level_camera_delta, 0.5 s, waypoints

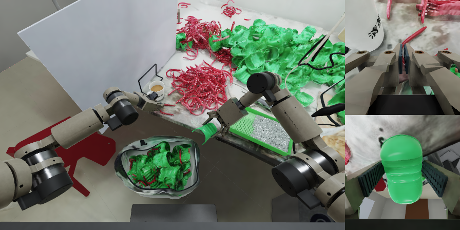R 157 654 340, -48 87 -9, 47 17 -87, 58. L -62 653 475, 43 79 44, 72 0 -70, 3. Base. Head 0 58. Camera 672, -1 84 54, 100 1 0

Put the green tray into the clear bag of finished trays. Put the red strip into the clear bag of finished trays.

R502477497500500500459 L497469496501500499497 B500500500 E500499
